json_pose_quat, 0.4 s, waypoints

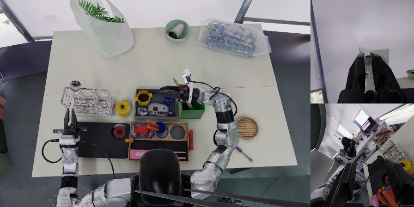R 340 -21 300, 15 99 -6, 68 -14 -72, 41. L 273 313 296, 85 -7 53, 2 -98 -18, 10. Camera -26 20 1103, 37 -1 -93, -3 -100 0
{"right": {"position": [0.340, -0.021, 0.300], "rotation": [0.616, -0.693, -0.220, -0.302], "gripper": 0.041}, "left": {"position": [0.273, 0.313, 0.296], "rotation": [0.054, -0.482, 0.073, -0.872], "gripper": 0.010}}

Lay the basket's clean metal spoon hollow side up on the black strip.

{"right": {"position": [0.343, -0.022, 0.299], "rotation": [0.621, -0.699, -0.203, -0.289]}, "left": {"position": [0.280, 0.249, 0.309], "rotation": [0.113, -0.424, 0.191, -0.878], "gripper": 0.000}}
